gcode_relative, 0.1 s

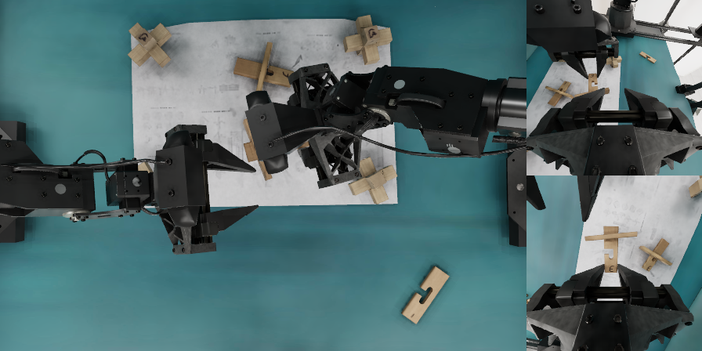R 65 -46 73, -11 33 -94, 96 27 -2, 27. L -7 28 133, 3 -84 -54, -99 -10 10, 43. Camera -4 6 698, 2 0 -100, 1 -100 0

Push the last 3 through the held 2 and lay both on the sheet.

T1 G91 G1 X-0.4 Y-0.8 Z-0.5 A0.0 B0.0 C0.0 S0.0
T2 G91 G1 X11.8 Y11.4 Z-10.0 A-2.1 B-2.0 C2.9 S43.2
